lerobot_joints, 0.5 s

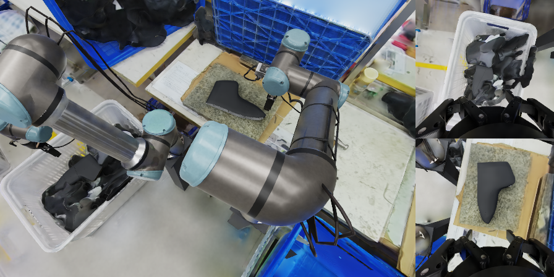R joints 96 -103 125 -112 -90 86, 350 -57 167, 0 0 -100, 98 18 0, 87. L joints 201 -56 113 -147 -90 -74, -324 694 -72, 0 0 -100, 9 -100 0, 88. Camera -226 -145 954, 34 23 -91, 57 -82 0
{"right_j1.pos": 96.5, "right_j2.pos": -102.9, "right_j3.pos": 125.2, "right_j4.pos": -112.3, "right_j5.pos": -90.2, "right_j6.pos": 86.1, "right_grip.pos": 100, "left_j1.pos": 201.4, "left_j2.pos": -56.3, "left_j3.pos": 113.0, "left_j4.pos": -146.7, "left_j5.pos": -90.1, "left_j6.pos": -73.6, "left_grip.pos": 100}

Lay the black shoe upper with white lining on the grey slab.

{"right_j1.pos": 96.3, "right_j2.pos": -103.8, "right_j3.pos": 124.2, "right_j4.pos": -110.4, "right_j5.pos": -90.2, "right_j6.pos": 85.8, "right_grip.pos": 100, "left_j1.pos": 201.4, "left_j2.pos": -56.3, "left_j3.pos": 113.0, "left_j4.pos": -146.7, "left_j5.pos": -90.1, "left_j6.pos": -73.6, "left_grip.pos": 100}
